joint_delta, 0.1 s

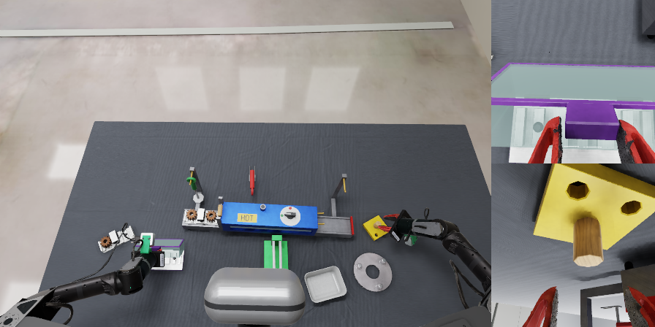R joints 17 106 -94 -153 41 -58, 446 -490 78, 37 44 -82, -77 64 -1, 42. L joints -12 103 -32 64 72 -81, 340 345 112, 55 -1 -83, -3 -100 -1, 30. Camera 62 -3 1261, 48 2 -88, -1 -100 -2

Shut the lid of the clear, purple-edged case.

R500500500500500500501 L539487519552501483498
